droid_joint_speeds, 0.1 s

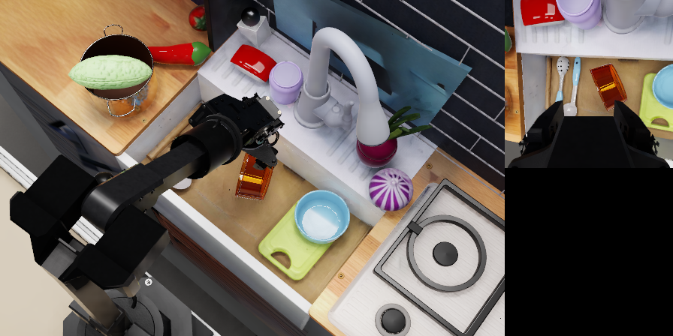R joints 4 -1 39 17 41 -11, 269 51 62, 12 22 -97, 5 -98 -21, 56. Camera 23 -169 861, 27 22 -94, 64 -77 0

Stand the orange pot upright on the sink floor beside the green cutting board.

[0.35, 0.05, 0.01, -0.94, -0.12, 0.92, 0.00]
